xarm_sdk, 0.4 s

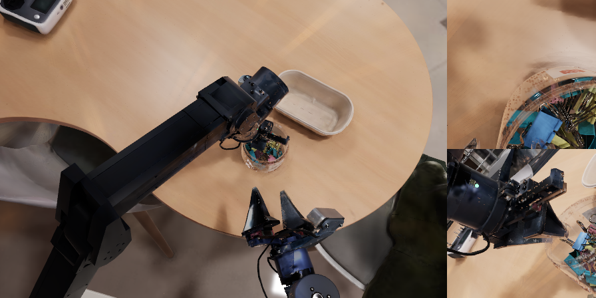R 333 -26 138, 86 50 -7, 28 -59 -76, 88. L 477 50 63, 29 -4 -96, -12 -99 0, 29. Camera 168 8 760, 35 11 -93, 26 -96 -1
right.set_servo_cartesian([333.0, -26.4, 137.8, -95.5, -40.4, -56.2])
right.set_gripper_position(850)
left.set_servo_cartesian([476.9, 50.3, 62.9, 179.8, -17.2, -7.1])
left.set_gripper_position(277)

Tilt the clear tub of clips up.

right.set_servo_cartesian([333.2, -26.4, 138.0, -95.5, -40.4, -56.2])
left.set_servo_cartesian([479.5, 52.5, 55.5, 180.3, -17.3, -6.7])
left.set_gripper_position(0)
